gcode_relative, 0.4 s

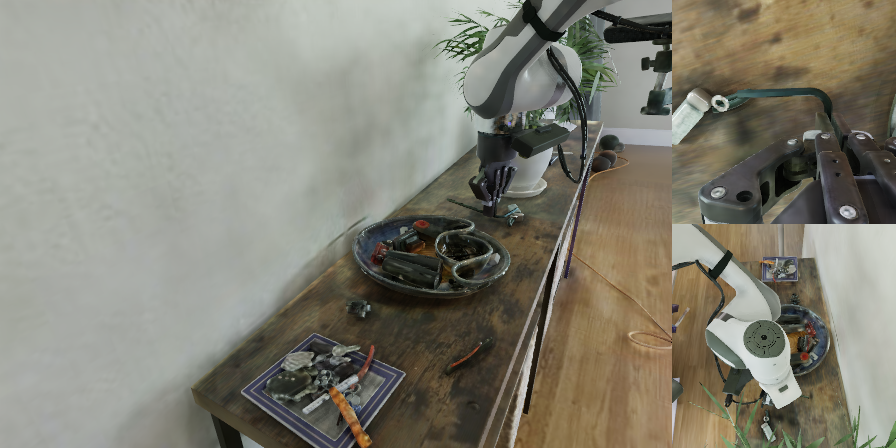R 569 -372 60, 0 -1 -100, 31 95 -1, 6. Camera 370 433 421, 54 -72 -43, -82 -57 -7

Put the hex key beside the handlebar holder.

G91 G1 X3.4 Y112.1 Z16.8 A0.1 B-0.2 C8.5 S0.0
